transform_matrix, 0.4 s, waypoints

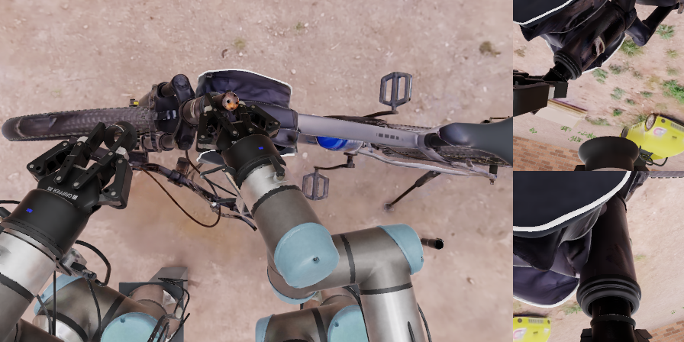R 448 42 898, 76 37 -54, -21 92 33, 32. L 376 180 1011, 78 -40 -48, 29 91 -29, 35. Camera 299 21 1610, 5 -5 -100, -1 -100 5
right matrix: -0.618 -0.210 0.758 0.448 0.139 0.919 0.368 0.042 -0.774 0.333 -0.539 0.898; gripper: 0.032
left matrix: -0.553 0.295 0.779 0.376 -0.082 0.912 -0.403 0.180 -0.829 -0.286 -0.480 1.011; gripper: 0.035

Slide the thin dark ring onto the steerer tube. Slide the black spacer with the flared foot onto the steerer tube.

right matrix: -0.625 -0.209 0.752 0.447 0.135 0.920 0.368 0.043 -0.769 0.331 -0.547 0.894; gripper: 0.049
left matrix: -0.552 0.294 0.780 0.377 -0.079 0.913 -0.400 0.180 -0.830 -0.283 -0.481 1.011; gripper: 0.000
